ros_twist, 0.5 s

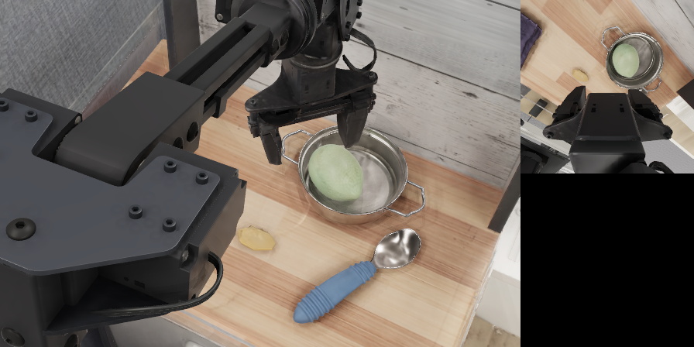R 335 16 117, -1 -5 -100, 68 -73 3, 56. Camera -7 -115 606, 50 26 -83, 46 -89 0

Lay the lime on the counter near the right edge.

twist: {linear: {x: 0.064, y: -0.028, z: -0.090}, angular: {x: 0.04, y: 0.04, z: 1.01}}
gripper: {position: 0.056}
